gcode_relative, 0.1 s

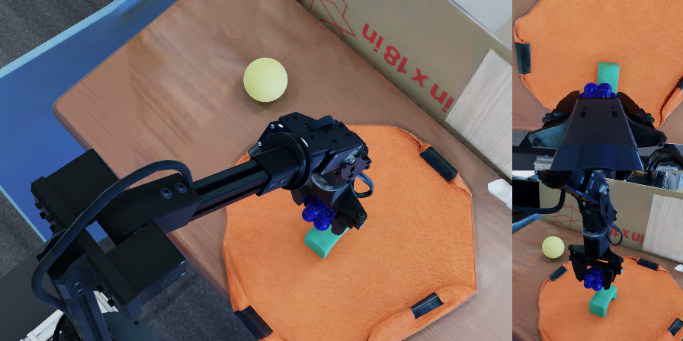R 273 -21 72, 0 0 -100, 12 -99 0, 47. Camera 24 -183 835, 27 29 -92, 73 -68 0

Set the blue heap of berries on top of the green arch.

G91 G1 X-1.8 Y-0.7 Z-5.9 A0.2 B0.5 C-0.2 S29.6
